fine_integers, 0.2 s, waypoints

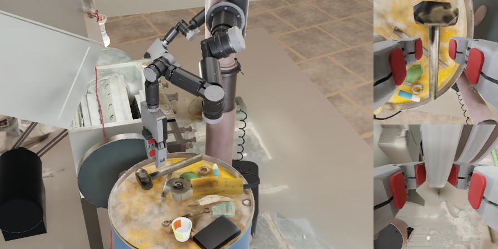R 530 -337 -103, 62 24 -75, 36 -93 0, 38. L 237 606 99, 0 -1 -100, 58 -81 0, 55. Base. Head 14 58. Camera -56 1996 1378, 9 -79 -61, -99 -12 0
53015,-33683,-10274,-27749,-5105,-10573,3817,23748,60603,9937,29870,9562,-58,5503,0,0,0,2462,10115

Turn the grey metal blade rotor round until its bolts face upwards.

53073,-33726,-10236,-27737,-5071,-10596,3600,23748,60603,9937,29872,9549,-55,5481,0,0,0,2440,10138
